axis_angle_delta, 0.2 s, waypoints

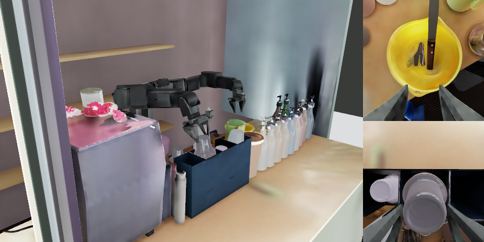R 762 -258 301, 44 6 -90, 2 -100 -5, 61. L 417 477 169, 28 -15 -95, -50 -87 -1, 44. Base. Camera 1588 -1186 829, -67 66 -34, 70 72 0

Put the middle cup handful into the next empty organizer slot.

right position: 0.1 0.4 -0.7; rotation: -0.45 0.89 0.11 1.7; gripper: 5.7
left position: 0.0 0.0 0.0; rotation: 0.76 0.35 -0.56 0.1; gripper: 4.4
base: 0.0 0.0 0.0
